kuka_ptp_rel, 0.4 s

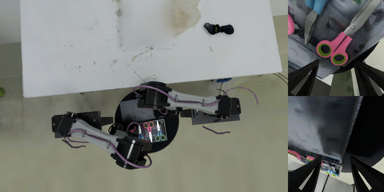R joints 77 166 36 52 -17 74, 0 -87 -241, -24 27 -93, 6 -95 -29, 67. L joints -115 163 37 37 -11 28, -50 123 -244, 16 -12 -98, -59 78 -19, 83. Camera -3 -6 851, 11 1 -99, -10 -100 -2

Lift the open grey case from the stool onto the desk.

R: PTP_REL {A1 0.30, A2 2.18, A3 2.28, A4 0.03, A5 0.06, A6 0.30}
R: GRIP(65.5)
L: PTP_REL {A1 0.19, A2 2.45, A3 2.25, A4 0.22, A5 0.08, A6 0.19}
L: GRIP(83.1)
